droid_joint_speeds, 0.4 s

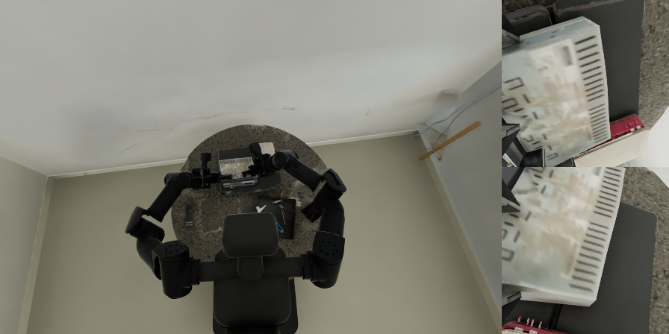R joints -55 -23 68 -71 -107 57 -33, 474 -11 139, 14 40 -90, 36 -87 -33, 75. L joints -32 42 -43 -87 95 54 13, 460 119 132, 28 -60 -75, -25 -80 54, 79. Camera 14 -14 1385, 37 0 -93, -5 -100 -2

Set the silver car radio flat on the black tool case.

[0.01, 0.02, 0.05, 0.09, 0.13, -0.03, 0.17, 0.33, 0.02, -0.02, -0.05, 0.08, -0.14, -0.06, -0.15, 0.29]
